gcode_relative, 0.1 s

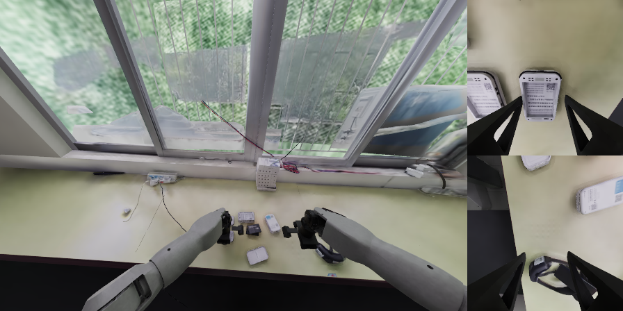R 449 -262 130, 0 0 -100, 100 0 0, 71. L 508 114 17, -1 -2 -100, -100 4 1, 72. Base. Camera 156 59 905, 77 1 -64, 0 -100 0

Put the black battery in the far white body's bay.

T1 G91 G1 X0.0 Y0.0 Z0.0 A0.0 B0.0 C0.0 S71.9
T2 G91 G1 X3.2 Y-1.4 Z15.0 A0.5 B-0.3 C0.9 S64.1
